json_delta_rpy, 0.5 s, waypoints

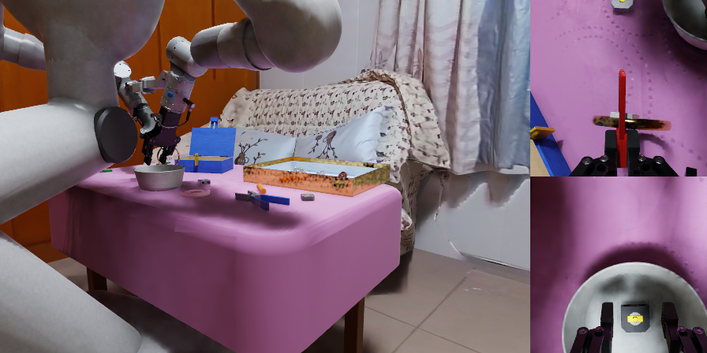R 203 -4 75, 9 47 -88, 96 -28 -5, 36. L 342 73 95, -13 -68 -73, -86 44 -26, 7. Camera -518 -566 180, 92 35 -17, 36 -93 -1

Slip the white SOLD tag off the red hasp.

{"right": {"position": {"x": 19.7, "y": -9.2, "z": 12.6}, "rotation": {"roll": 18.5, "pitch": -7.1, "yaw": -3.6}, "grip": 0.42}, "left": {"position": {"x": -15.3, "y": -30.0, "z": 12.1}, "rotation": {"roll": 10.0, "pitch": 10.8, "yaw": 6.4}, "grip": 0.00}}
